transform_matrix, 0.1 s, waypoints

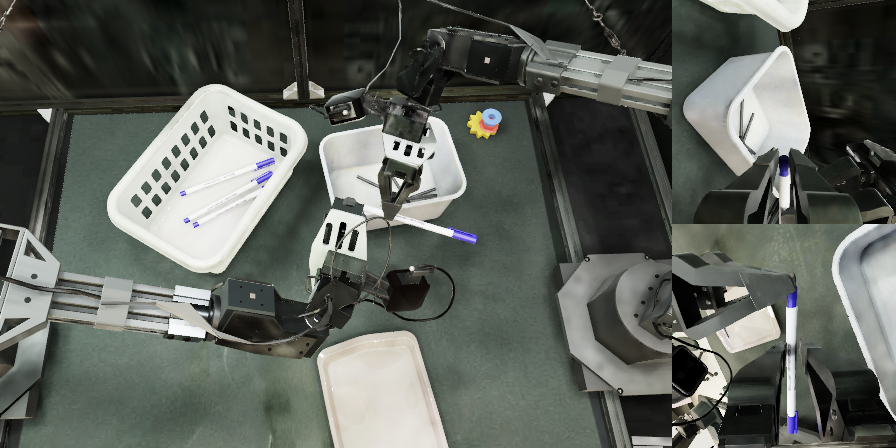R 139 -118 155, -51 26 -82, 77 -28 -57, 8. L 145 -66 154, 82 -31 -49, 45 -18 87, 6. Camera -154 -27 796, 40 -2 -92, -5 -100 1
right matrix: 0.377 0.770 -0.514 0.139 0.924 -0.276 0.265 -0.118 0.062 -0.575 -0.816 0.155; gripper: 0.008
left matrix: 0.360 0.453 0.816 0.145 0.933 -0.183 -0.310 -0.066 0.009 0.873 -0.488 0.154; gripper: 0.006

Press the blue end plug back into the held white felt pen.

right matrix: 0.385 0.767 -0.514 0.139 0.921 -0.278 0.273 -0.117 0.067 -0.578 -0.813 0.156; gripper: 0.000
left matrix: 0.372 0.443 0.816 0.141 0.928 -0.204 -0.312 -0.081 0.028 0.873 -0.487 0.154; gripper: 0.000
